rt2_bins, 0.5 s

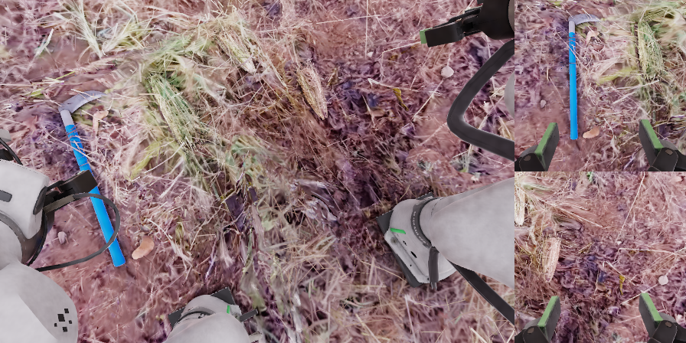R 350 -364 394, 48 0 -88, 2 -100 1, 91. L 350 366 398, 47 -1 -88, 1 -100 1, 90. Camera 143 103 933, 18 -8 -98, -41 -91 0

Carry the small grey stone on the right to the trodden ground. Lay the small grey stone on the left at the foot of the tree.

0 128 101 92 129 146 79 0 127 154 91 128 143 127 1
